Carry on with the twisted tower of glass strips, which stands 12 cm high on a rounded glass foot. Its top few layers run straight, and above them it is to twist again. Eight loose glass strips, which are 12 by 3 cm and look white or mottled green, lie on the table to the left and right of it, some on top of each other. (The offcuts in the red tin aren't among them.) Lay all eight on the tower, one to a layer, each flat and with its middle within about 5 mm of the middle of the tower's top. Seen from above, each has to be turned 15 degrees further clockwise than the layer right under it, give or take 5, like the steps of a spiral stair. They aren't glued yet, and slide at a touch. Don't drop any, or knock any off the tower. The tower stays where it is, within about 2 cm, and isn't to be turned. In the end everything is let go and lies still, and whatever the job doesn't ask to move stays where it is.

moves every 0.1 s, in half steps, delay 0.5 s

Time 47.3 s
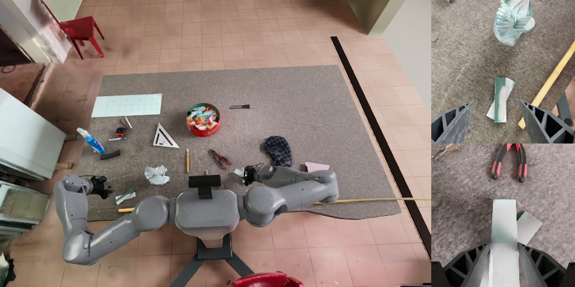C561 R531826373455583534561501580030e602718319 L351795342531590529567501426050e373721261

R352456491502492502490
R352454491502492502490
R350454487500492504490
R350454489500492504490
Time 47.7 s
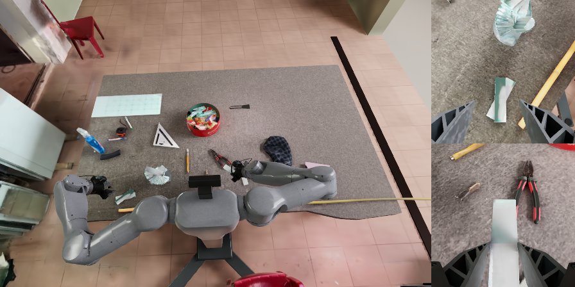C561 R509813374456583535562500579030e598718326 L351795342531590529567501426050e373721261

R352456491500492502490
R353454493502492502490
R352454491502494504490
R350462489500494504490
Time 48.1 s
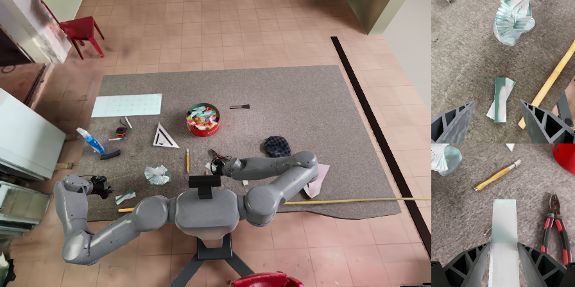C561 R483805373455583534560500580030e584723344 L351795342531590529567501426050e373721261

R350468489500494502490
R350474491
R350480489500496504490
R352486487500496504490
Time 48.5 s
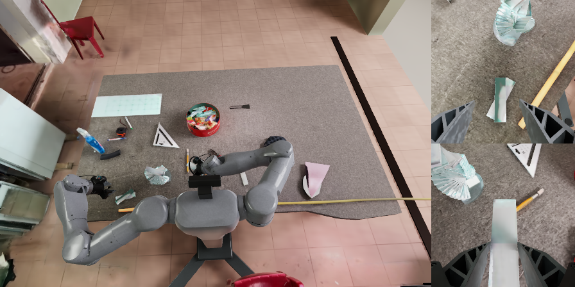C561 R456798372454583533558500581030e561727359 L351795342531590529567501426050e373721261

R354490487500496502490
R380506486
R406522488
R451532493
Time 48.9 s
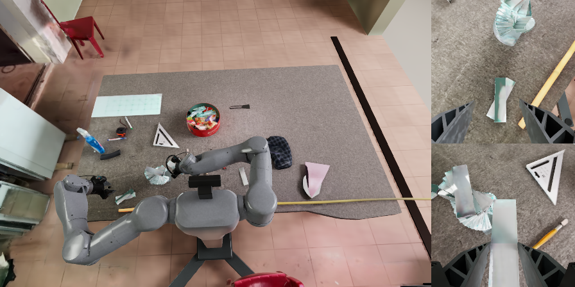C561 R428793372453582532556500583030e536730364 L351795342531590529567501426050e373721261

R481530494
R498518498
R500508498
hold
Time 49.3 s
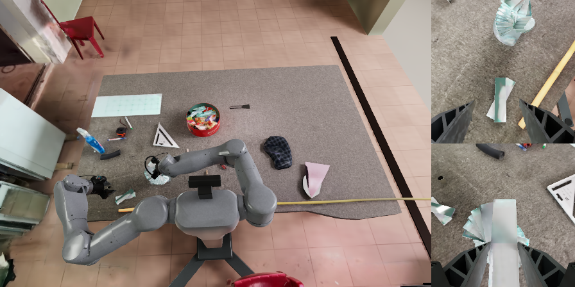C561 R405795371452582532555500583030e515731361 L351795342531590529567501426050e373721261

hold
hold
hold
R500504500
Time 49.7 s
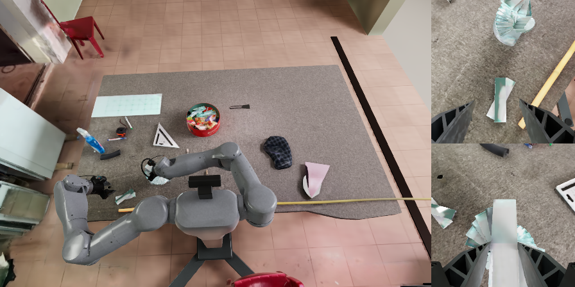C561 R402799370452582531555500584030e511733359 L351795342531590529567501426050e373721261

R502510502
R502514502500502500490
R502514502
R502510500
R500504498
R500502500500500500521
R500500500500500500521
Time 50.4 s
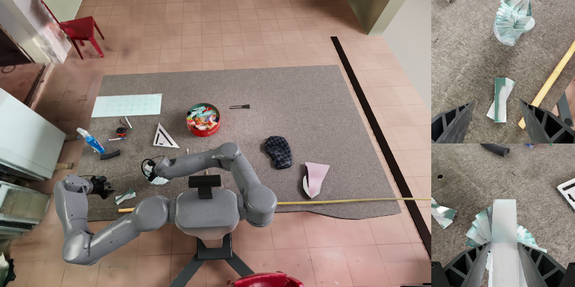C561 R402800370452582532555500583030e511734359 L351795342531590529567501426050e373721261

R500500500500500500518
hold
hold
hold
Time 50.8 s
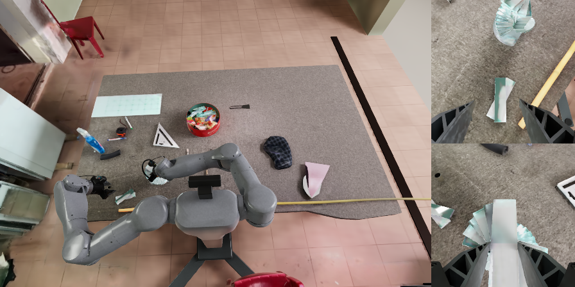C561 R402801370452582532556500583031e510734359 L351795342531590529567501426050e373721261

hold
hold
hold
hold
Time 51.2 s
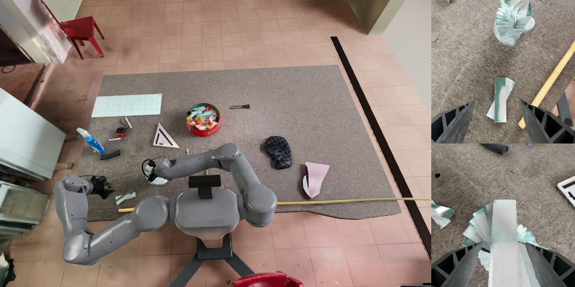C561 R402801370452582532556500583049e511734359 L351795342531590529567501426050e373721261

hold
R502484500
R502468500
R543454504500504500500
R585454507500506500500
R626472513502516500500
R646488515502524502500
R654506508500524500500
R657518506498524498500
R655526506498526500500
